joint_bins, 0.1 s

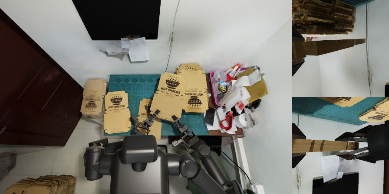R joints 67 -45 -24 -136 56 -13 -22, 281 -233 227, 83 55 -1, -1 2 100, 21. L joints -13 27 -78 -121 95 -39 4, 327 -116 228, 74 -66 12, -11 5 99, 31. Camera 65 -36 1237, 36 1 -93, 0 -100 -1

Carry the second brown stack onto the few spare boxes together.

131 128 121 132 123 124 126 0 125 121 128 134 130 131 130 0
